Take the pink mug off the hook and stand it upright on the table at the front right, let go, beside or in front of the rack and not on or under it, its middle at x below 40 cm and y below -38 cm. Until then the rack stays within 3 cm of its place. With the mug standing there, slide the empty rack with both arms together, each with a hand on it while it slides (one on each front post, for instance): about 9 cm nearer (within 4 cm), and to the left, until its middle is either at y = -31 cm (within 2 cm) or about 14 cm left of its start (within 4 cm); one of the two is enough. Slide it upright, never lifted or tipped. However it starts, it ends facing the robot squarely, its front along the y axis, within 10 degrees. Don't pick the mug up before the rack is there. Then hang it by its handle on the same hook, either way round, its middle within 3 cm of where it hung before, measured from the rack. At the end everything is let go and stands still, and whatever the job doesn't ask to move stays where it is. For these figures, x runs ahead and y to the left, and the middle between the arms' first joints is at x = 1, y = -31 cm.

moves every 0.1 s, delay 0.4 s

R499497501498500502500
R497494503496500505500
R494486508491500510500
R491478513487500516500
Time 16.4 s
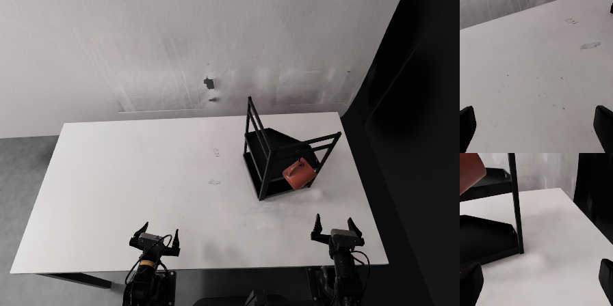C558 R583723325512527595599500487100 L438730320509538592597518483100

R487472522483501521500
R485470528480502524500
R482471533480502526500
R480472535480502528500
R479475534483500529500
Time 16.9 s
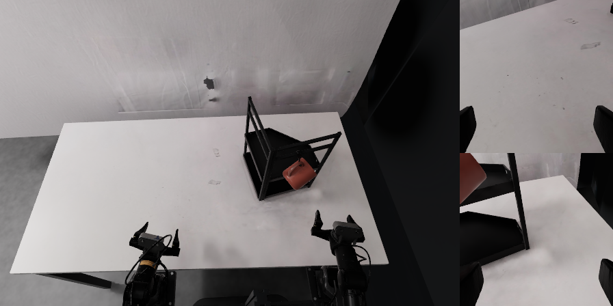C558 R581719328510539592599509486100 L438730320509538592597518483100

R480477532486499529500
R483479530490495529500
R486480530494493530500
R489482530498490530500
R490484530502489531500
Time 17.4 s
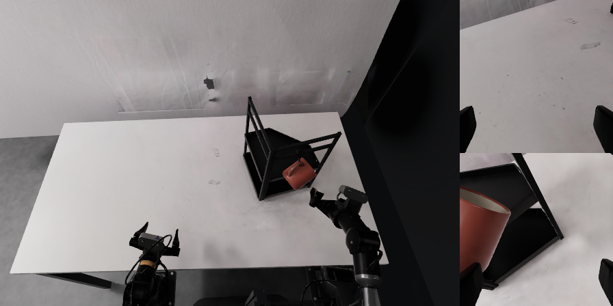C558 R575706342493563577590538477100 L438730320509538592597518483100

R492487528504488529500
R494488525506489527500
R495490519505491521500
R496491513505493515500
R497492507504495508500
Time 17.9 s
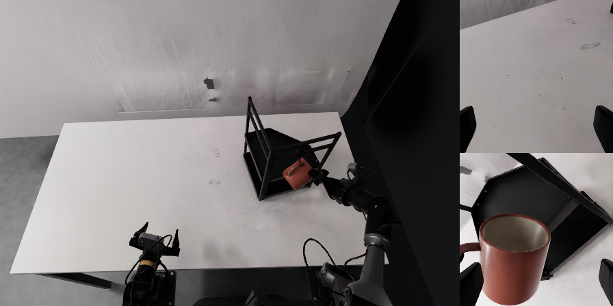C558 R572701354461561569569569478100 L438730320509538592597518483100

R498493504503497504500
R499494502502498502500
R499495502
R499496502
R499496501
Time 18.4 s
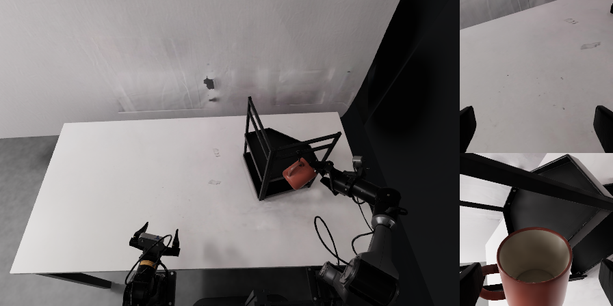C558 R571700360442548566553584486100 L438730320509538592597518483100

R500496501
R500498500
hold
hold
hold
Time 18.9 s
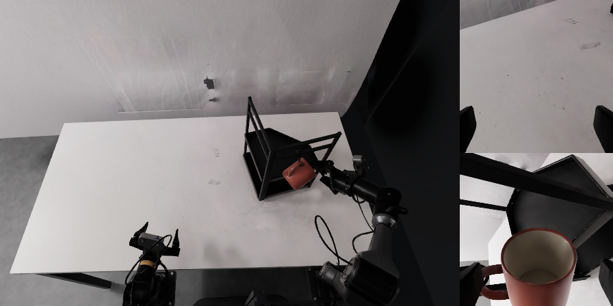C558 R571699360441547566552584487100 L438730320509538592597518483100

R498502503
R497503507
R493507514500501501500
R491510520
R491511521501503501500
R492511519500503500500
R493509512
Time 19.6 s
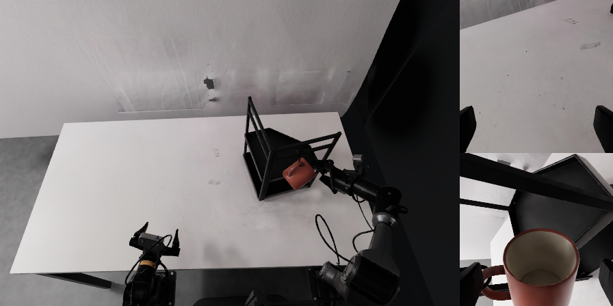C558 R570699361440546566551585488100 L438730320509538592597518483100

R493509505
R495508502
R496507500
R498506500
R499505499
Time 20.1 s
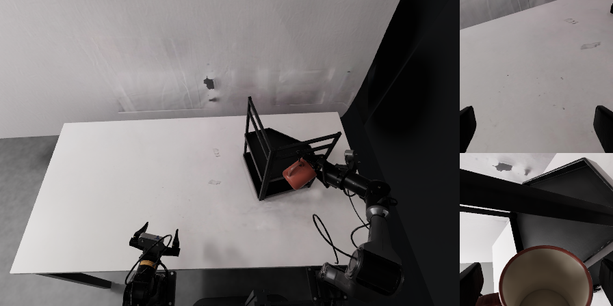C558 R566702368440544567550586488100 L438730320509538592597518483100

R500504499500502500464
R500504499500501500464
R500504500500501499477
R500503500500501499484
R500503500500501499484
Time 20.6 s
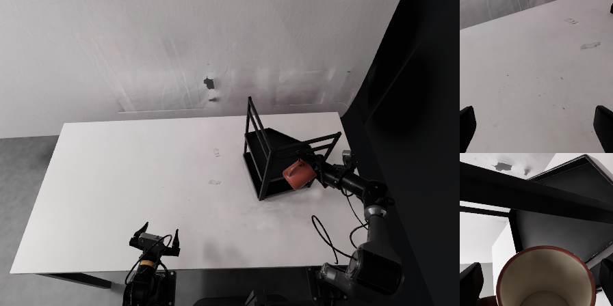C558 R565702368440544567549586487094 L438730320509538592597518483100

R499502499500500499484
R499502499
R499502499
R499502499
hold
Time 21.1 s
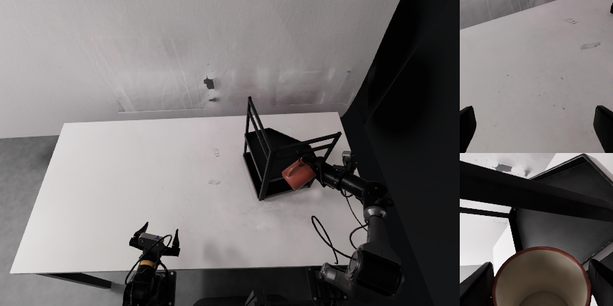C558 R565703368441544568549586487080 L438730320509538592597518483100

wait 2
R500500498497500499490
R501499497495501499490
R503496496491503498490
R505493495488505498490
R506490494486506498490
R507488494486507498490
R507487495489507499490
R506486496491506501490
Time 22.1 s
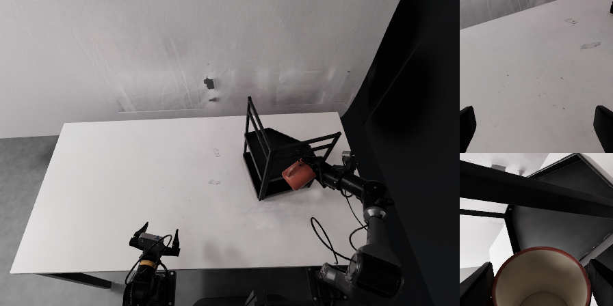C558 R565703367443549566550584481080 L438730320509538592597518483100

R503487497495504502490
R501488498497503502490
R500489499499502503490
R500489500500502503490
R500488501500502503490
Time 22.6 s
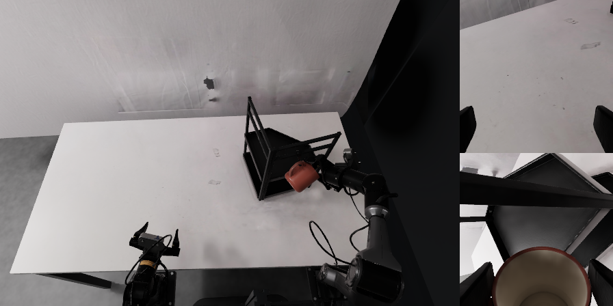C558 R567703365450562561553577465080 L438730320509538592597518483100

R500488501500501503490
R500491500
R500495500
R502498500
R502498501
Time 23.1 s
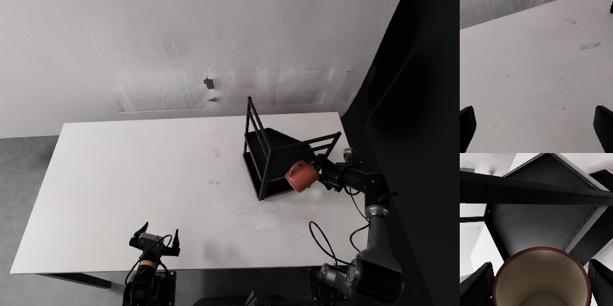C558 R567702365450563560553577463080 L438730320509538592597518483100

R502499501
hold
hold
hold
hold
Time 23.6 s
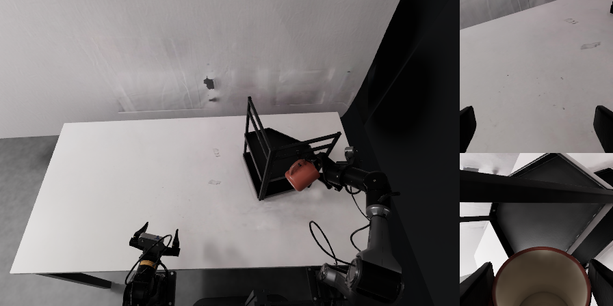C558 R567700365449562560552577463080 L438730320509538592597518483100

R500500499
R501499499
R503496495
R505493491
R507491485501501499490
R507490481
R514499482501503492490
R519510485500506486490
R528525490500509478490
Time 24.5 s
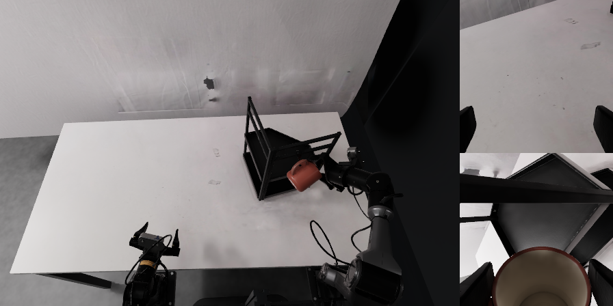C558 R569698364449562560551578463080 L438730320509538592597518483100

R537533496500513472490
R544538503502514468490
R547538506504514466490
R550537511507512465490
R552535514509511465490
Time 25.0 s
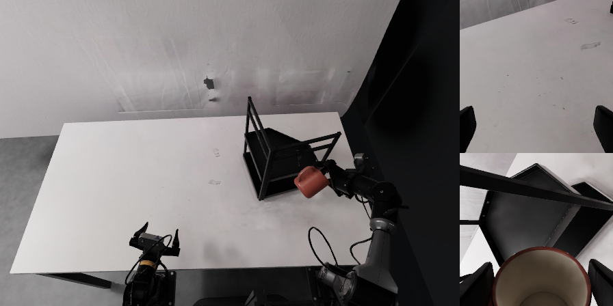C558 R575699358463567564560570462080 L438730320509538592597518483100

R551533515511508466490
R549532516511505467490
R546531515511503469490
R543528514511502470490
R543524511511500471490
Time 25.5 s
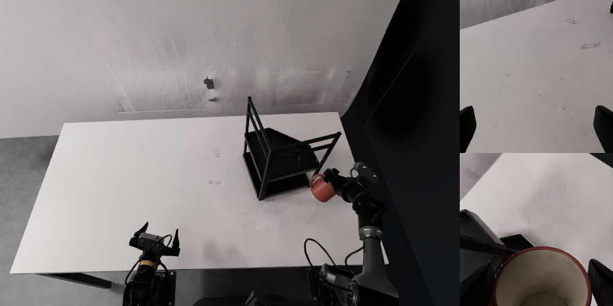C558 R593715360506569572578542453080 L438730320509538592597518483100

R543520510510500472490
R536518508510498476490
R529518507510496480490
R517516504507496486490
R506515503505495491490
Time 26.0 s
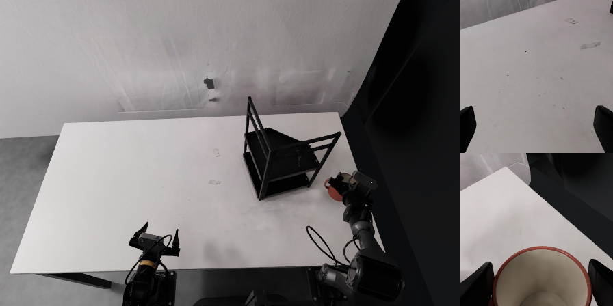C558 R610730365533552579586517453080 L438730320509538592597518483100

R499509502503496495490
R497505501503497497490
R496501501502497498490
R496500500502498498490
R495500500501498498490
